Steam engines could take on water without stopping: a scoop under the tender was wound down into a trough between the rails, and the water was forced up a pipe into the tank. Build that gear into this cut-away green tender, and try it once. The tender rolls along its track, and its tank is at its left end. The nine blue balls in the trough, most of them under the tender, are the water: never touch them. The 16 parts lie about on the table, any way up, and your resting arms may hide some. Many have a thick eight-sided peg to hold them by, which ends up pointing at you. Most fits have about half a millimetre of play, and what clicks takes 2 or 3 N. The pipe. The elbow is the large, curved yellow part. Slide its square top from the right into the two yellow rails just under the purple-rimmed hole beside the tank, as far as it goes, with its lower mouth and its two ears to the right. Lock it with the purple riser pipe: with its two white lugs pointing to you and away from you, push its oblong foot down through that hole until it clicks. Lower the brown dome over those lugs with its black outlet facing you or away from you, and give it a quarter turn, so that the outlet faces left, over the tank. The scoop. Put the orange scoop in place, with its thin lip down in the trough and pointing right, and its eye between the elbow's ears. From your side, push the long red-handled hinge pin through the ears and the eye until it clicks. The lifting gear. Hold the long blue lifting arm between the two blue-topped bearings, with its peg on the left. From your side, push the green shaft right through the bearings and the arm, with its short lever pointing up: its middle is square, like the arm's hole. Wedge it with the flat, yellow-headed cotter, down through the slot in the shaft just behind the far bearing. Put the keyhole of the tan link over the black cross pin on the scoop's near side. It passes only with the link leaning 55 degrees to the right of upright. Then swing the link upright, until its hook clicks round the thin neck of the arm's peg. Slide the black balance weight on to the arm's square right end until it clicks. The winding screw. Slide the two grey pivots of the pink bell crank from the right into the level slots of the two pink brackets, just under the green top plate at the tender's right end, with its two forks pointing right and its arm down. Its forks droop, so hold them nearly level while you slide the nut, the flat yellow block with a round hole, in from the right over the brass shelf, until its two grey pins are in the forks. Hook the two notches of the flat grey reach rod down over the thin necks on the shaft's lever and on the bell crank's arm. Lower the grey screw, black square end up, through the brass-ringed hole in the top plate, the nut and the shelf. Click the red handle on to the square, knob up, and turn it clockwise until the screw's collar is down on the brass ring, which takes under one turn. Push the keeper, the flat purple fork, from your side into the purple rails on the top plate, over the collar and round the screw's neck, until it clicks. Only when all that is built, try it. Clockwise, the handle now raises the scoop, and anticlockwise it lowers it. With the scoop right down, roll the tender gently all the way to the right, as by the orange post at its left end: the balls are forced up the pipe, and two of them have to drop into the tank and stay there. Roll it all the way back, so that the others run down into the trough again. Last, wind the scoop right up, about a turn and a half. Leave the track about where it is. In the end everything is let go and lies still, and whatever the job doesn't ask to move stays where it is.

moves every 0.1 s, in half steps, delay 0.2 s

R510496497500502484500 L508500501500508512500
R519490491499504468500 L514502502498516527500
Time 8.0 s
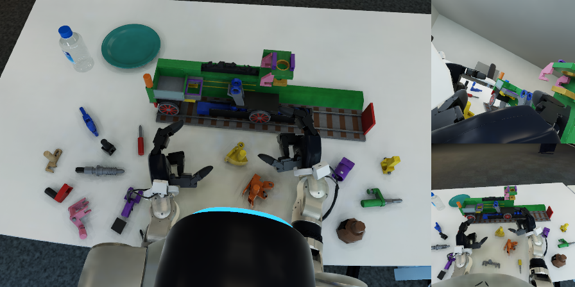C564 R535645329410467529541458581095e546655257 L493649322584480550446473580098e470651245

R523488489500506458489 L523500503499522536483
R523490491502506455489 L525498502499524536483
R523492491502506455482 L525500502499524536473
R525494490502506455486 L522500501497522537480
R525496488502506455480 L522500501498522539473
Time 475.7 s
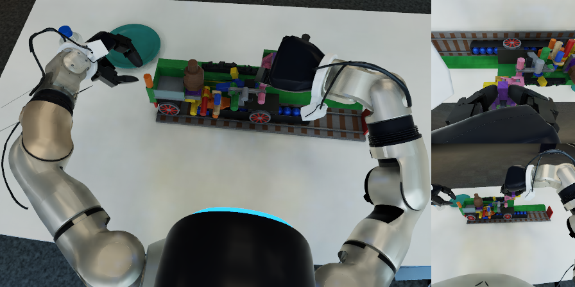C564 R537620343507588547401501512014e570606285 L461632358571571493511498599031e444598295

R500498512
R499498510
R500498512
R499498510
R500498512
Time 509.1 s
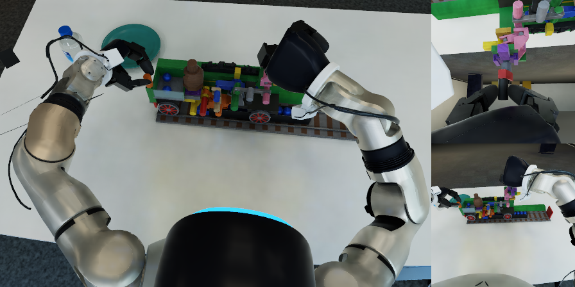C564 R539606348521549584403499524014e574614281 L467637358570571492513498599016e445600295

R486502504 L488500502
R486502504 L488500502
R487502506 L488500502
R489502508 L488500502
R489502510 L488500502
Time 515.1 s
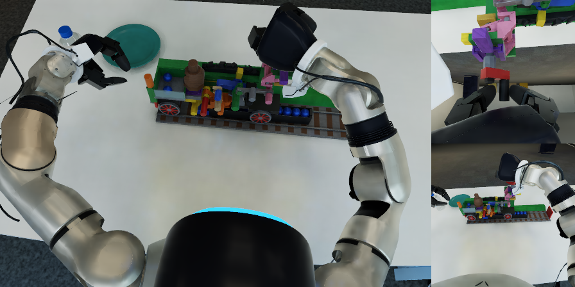C564 R535606358519551584402499522021e568610286 L455629354570571493512498599022e440597291

R491474439502496502506 L494496487
R490478443502494502505 L506502497
R489482453502494502505
R490486471503494504505
R493490477503496504505
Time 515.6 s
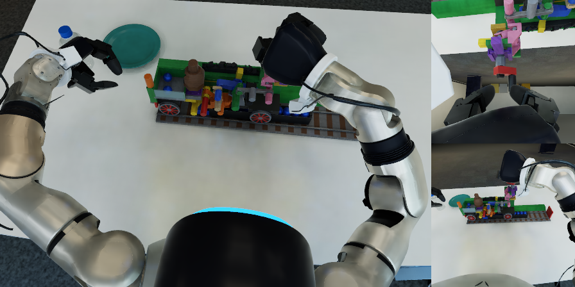C564 R536603347520552583403500523023e573611282 L452628351570571492513498599022e438596288

R497492478500498502505
R497492478500498502505
R495492480501496504505
R495494482501496504505
R497492482502496502505
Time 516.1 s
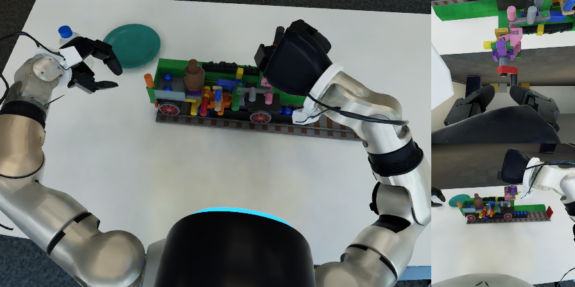C564 R537602342520552583403500523023e575611280 L453628350570571491514499599022e438596288

R497492482502498502505
R496494488500498502505
R495496495501498504505
R496498499501498504505
R496496499500498502505
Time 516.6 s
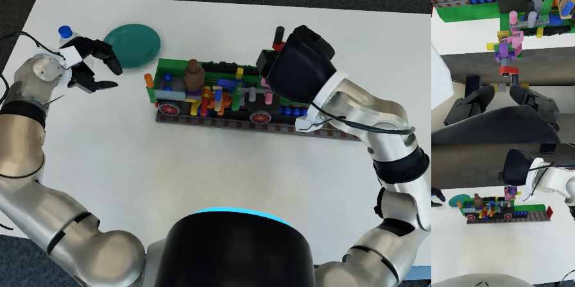C564 R537601339519551584403500522023e576611279 L452628351570571492514498599022e438596288

R496496501500498502505
R496496501500498502505
R496496501502498502505
R496496501502498502505
R498496500502498502505
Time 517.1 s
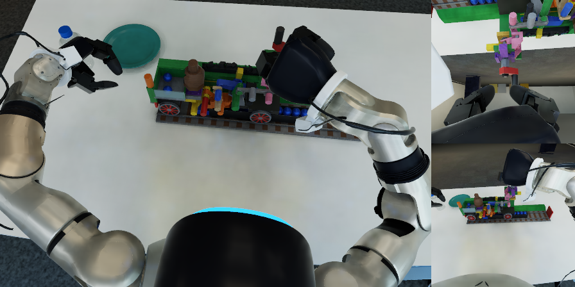C564 R537601339518552584402500522023e576611279 L452628351570571492514498599022e438596288

R500498500500500502505
R500498500500500500505
R500500500500502500505
R500500500500500500505
R500500500500500500505
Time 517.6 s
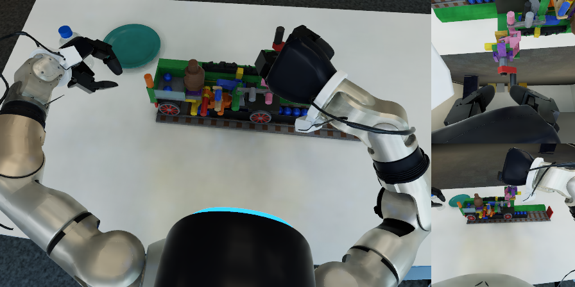C564 R536600339518551584402499521023e576612279 L452628351570571492514498599022e438596288

R500502500500500500505
R500502500500500500505
R500502500500500500505
R500502500500500500505
R500502502500500500505
R500502500500500500505
R500502500500500500505
R500502500500500500505
R500500500500500500505
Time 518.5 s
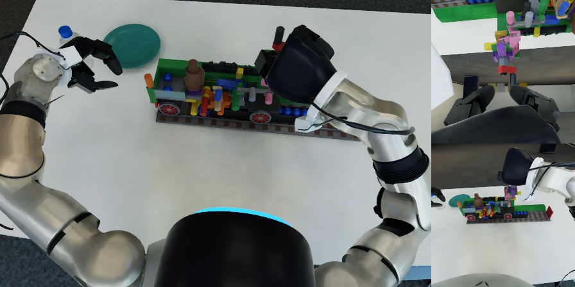C564 R536601339517551584402498521023e576612279 L452628351570571492514498599022e438596288

R500500500500500500505
R500500500500500500505
R500498500500500500505
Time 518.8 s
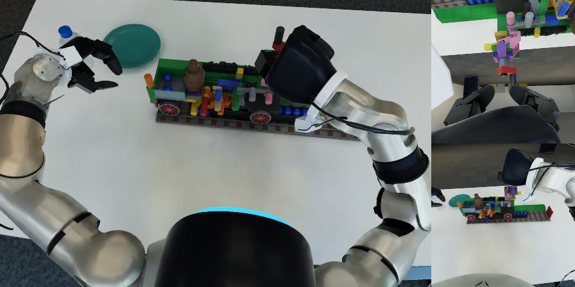C564 R536601339517551584402498521023e576612279 L452628351570571492514498599022e438596288

done
